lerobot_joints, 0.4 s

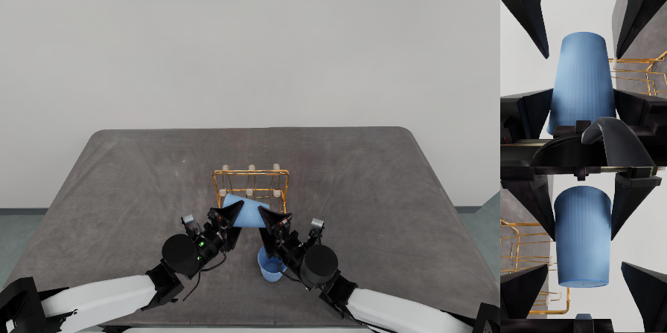R joints 49 72 22 48 12 91, 274 -37 214, 79 61 -1, 2 -1 100, 87. L joints -48 77 27 52 -8 -90, 293 17 213, 77 -64 -1, -2 -1 -100, 74. Camera -49 -24 788, 65 2 -76, 1 -100 -2
{"right_j1.pos": 48.5, "right_j2.pos": 71.6, "right_j3.pos": 22.5, "right_j4.pos": 48.4, "right_j5.pos": 11.6, "right_j6.pos": 91.1, "right_grip.pos": 98, "left_j1.pos": -48.1, "left_j2.pos": 77.2, "left_j3.pos": 26.7, "left_j4.pos": 51.8, "left_j5.pos": -7.9, "left_j6.pos": -89.6, "left_grip.pos": 83}

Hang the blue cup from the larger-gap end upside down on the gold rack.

{"right_j1.pos": 47.9, "right_j2.pos": 75.8, "right_j3.pos": 25.1, "right_j4.pos": 50.3, "right_j5.pos": 10.8, "right_j6.pos": 90.9, "right_grip.pos": 100, "left_j1.pos": -48.1, "left_j2.pos": 77.2, "left_j3.pos": 26.7, "left_j4.pos": 51.8, "left_j5.pos": -7.9, "left_j6.pos": -89.6, "left_grip.pos": 36}
